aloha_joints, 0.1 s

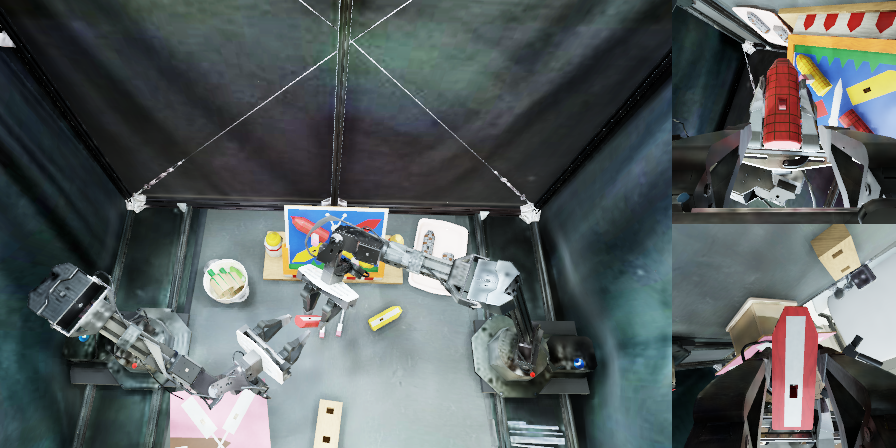R joints -23 28 -21 43 87 109, 37 43 193, -65 21 -73, -59 -74 31, 32. L joints -29 -9 41 83 64 41, 16 79 228, 63 -70 -34, 61 72 -34, 53. Camera -217 18 1244, 43 -2 -90, 2 -100 3
[-0.509, -0.158, 0.712, 1.440, 1.117, 0.713, 0.76, -0.394, 0.485, -0.374, 0.757, 1.512, 1.905, 0.46]

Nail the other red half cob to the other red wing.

[-0.480, -0.110, 0.704, 1.481, 1.104, 0.699, 0.77, -0.394, 0.485, -0.374, 0.757, 1.512, 1.905, 0.00]
